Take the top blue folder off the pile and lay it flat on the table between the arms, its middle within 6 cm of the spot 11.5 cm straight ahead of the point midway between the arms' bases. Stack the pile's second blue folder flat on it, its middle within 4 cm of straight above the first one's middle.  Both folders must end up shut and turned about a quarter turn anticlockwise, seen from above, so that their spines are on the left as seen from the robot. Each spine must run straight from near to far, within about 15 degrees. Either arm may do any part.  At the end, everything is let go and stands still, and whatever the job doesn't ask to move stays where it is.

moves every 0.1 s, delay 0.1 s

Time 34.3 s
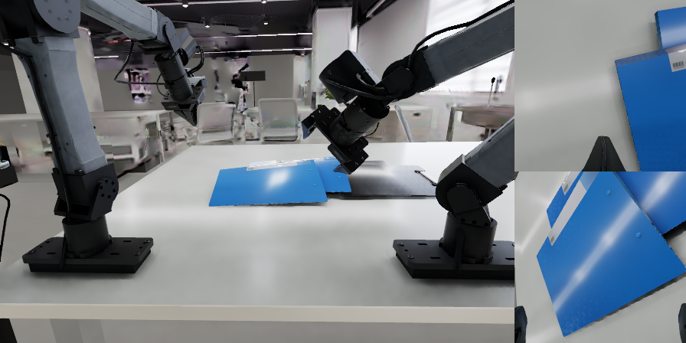C515 R532530408476555580562572469099 L454516450514583554597500475000

R483526500508518517500 L524527514502504500500
R487530499507519516500 L523532513501504500500
R492526501507519515500 L521531512501504500500
R497520502507517514500 L518527509501504500500
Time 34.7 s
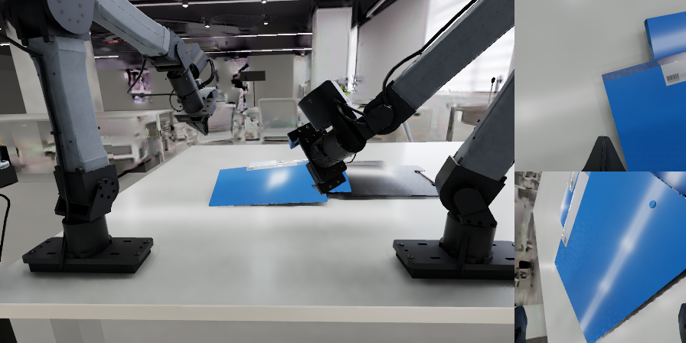C515 R522538408476545586543584468099 L461525455517581557596500471000

R501516502507515512500 L515522507501504500500
R505510501505512507500 L511514504501503500500
R506509500504510505500 L510512503501503500500
R503505501504509506500 L510511503501504500500
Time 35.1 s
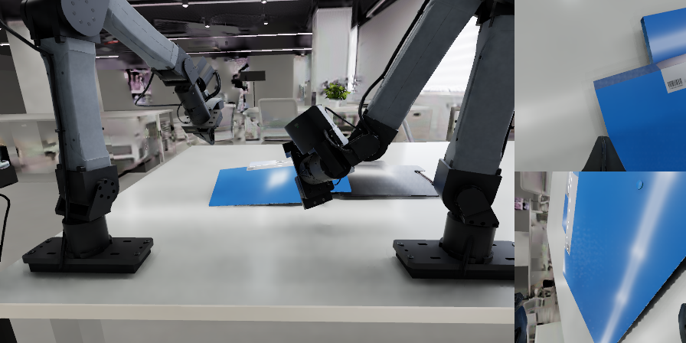C515 R519543409481537591529590469099 L464531458519580557595500469000

R502506501504507505500 L510513503501504500500
R502505501504507505500 L510513502501505501500
R501504501504506504500 L510511501501505501500
R501504500503506504500 L510510501501505501500
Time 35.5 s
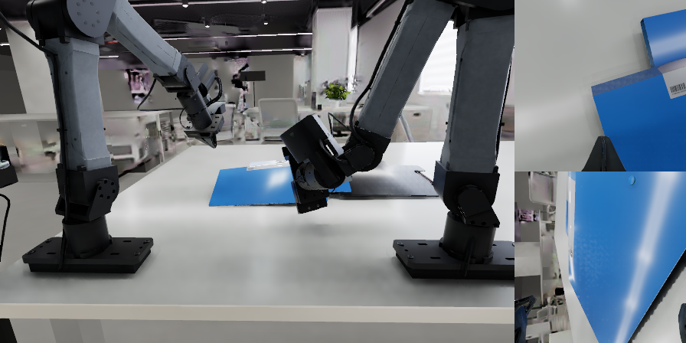C515 R518546409484534593522593470099 L465534459519579559595500469000

R500503500503506504500 L510510501500505501500
R499501501504505504500 L509510501500504501500
R499498502504504504500 L509507500500504500500
R500496501503503502500 L508504499501504500500
